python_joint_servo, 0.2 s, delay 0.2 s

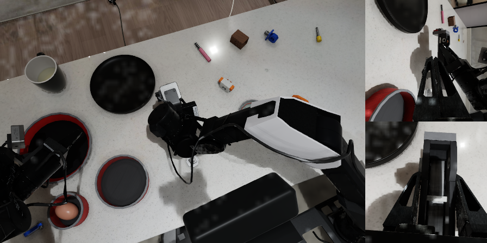R joints 48 126 -85 -11 -53 25, 446 -37 68, 79 -15 -59, -14 -99 6, 34. L joints 1 101 -52 -30 -49 -41, 439 214 138, 53 -75 -39, -5 -48 88, 0. Camera 186 51 718, 29 -13 -95, -41 -91 0
right.servo_j([0.846, 2.207, -1.489, -0.185, -0.924, 0.441])
right.gripper.move(0.034)
left.servo_j([0.025, 1.763, -0.914, -0.525, -0.849, -0.708])
left.gripper.move(0.000)

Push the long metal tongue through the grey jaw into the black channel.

right.servo_j([0.881, 2.379, -1.691, -0.181, -1.126, 0.572])
right.gripper.move(0.000)
left.servo_j([0.163, 1.612, -0.965, -0.147, -0.785, -0.431])
